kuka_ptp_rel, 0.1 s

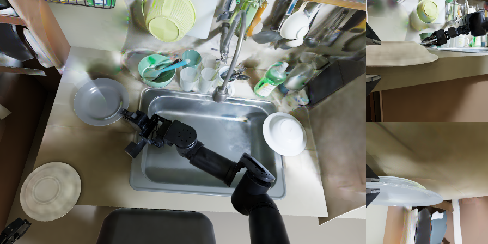R joints -44 -14 76 -74 45 -4 7, 496 175 36, 44 83 -33, 15 30 94, 9. L joints 64 22 45 -92 -97 -57 63, 78 428 12, 86 -49 -15, -13 7 -99, 41. Camera 150 3 847, 38 -8 -92, 7 -99 12

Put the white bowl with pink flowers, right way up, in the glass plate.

R: PTP_REL {A1 0.28, A2 -1.07, A3 -0.07, A4 -1.79, A5 0.01, A6 0.64, A7 0.61}
R: GRIP(31.1)
L: GRIP(40.3)
